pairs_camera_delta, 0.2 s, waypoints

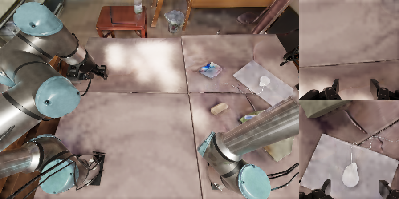R 791 -176 672, 1 42 91, -83 -50 24, 87. L -239 -107 561, 4 23 97, -99 -10 6, 61. Camera 756, -1 -43 -90

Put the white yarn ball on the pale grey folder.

R: position x=-2 y=+1 z=-5 rotation rx=-0.1 ry=-0.1 rz=+0.1 grip=-1 | L: position x=+0 y=+0 z=+0 grip=+1
